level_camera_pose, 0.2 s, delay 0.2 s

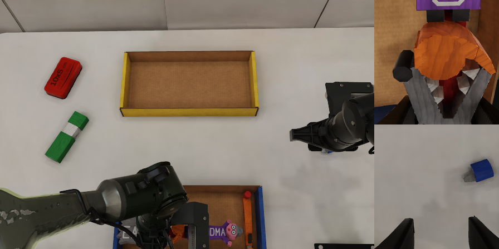R 260 729 276, 1 99 17, 100 0 -1, 39. L -87 767 108, -18 98 -10, -2 -11 -99, 44. Camera 857, -2 92 40, 100 2 0
R565682319501599517600500499039 L478692277482598490498489401044

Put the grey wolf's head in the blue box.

R565682319501599517600500499040 L479696276482598489499488401000
